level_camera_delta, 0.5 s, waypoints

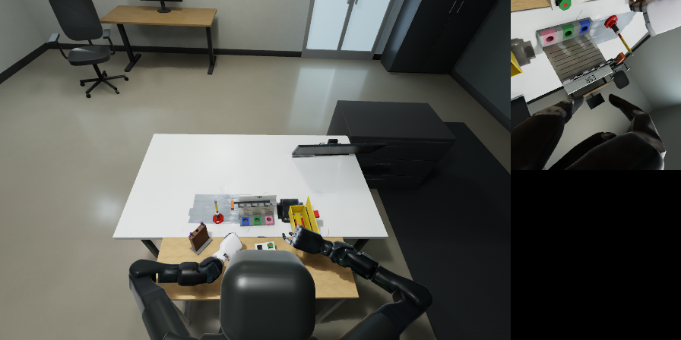R 151 892 447, -56 42 72, -80 -50 -33, 30, tips 5 97 177, 6 145 193, -8 97 125, -27 96 127, -46 98 126. L -84 1054 470, -12 92 38, 85 -10 51, 29, tips 37 97 157, 40 150 167, 38 104 106, 57 107 99, 74 111 95. Camera 1144, 2 75 66, 100 -3 0

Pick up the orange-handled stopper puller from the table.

R500500500500500500505t500501500i500500500 L508534475522486515506t500501500i500500500
